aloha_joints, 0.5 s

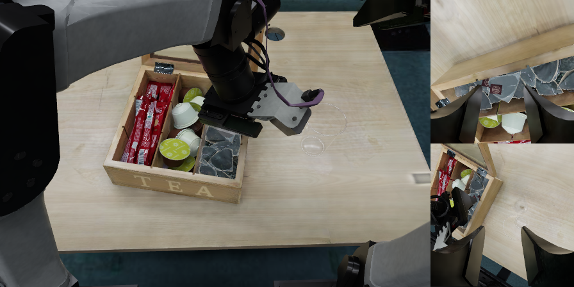R joints -22 89 95 -70 -41 -23, 330 -236 265, 55 49 -68, 30 -87 -38, 47. L joints -40 107 85 -57 19 83, 286 -56 93, -7 -36 -93, -83 54 -15, 53. Camera -44 -5 557, 52 -3 -85, -3 -100 1
[-0.694, 1.874, 1.479, -0.987, 0.331, 1.449, 0.61, -0.392, 1.561, 1.654, -1.224, -0.722, -0.405, 0.54]

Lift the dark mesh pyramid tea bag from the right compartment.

[-0.703, 1.885, 1.509, -1.008, 0.333, 1.444, 0.62, -0.368, 1.646, 1.766, -1.479, -0.640, -0.525, 0.56]
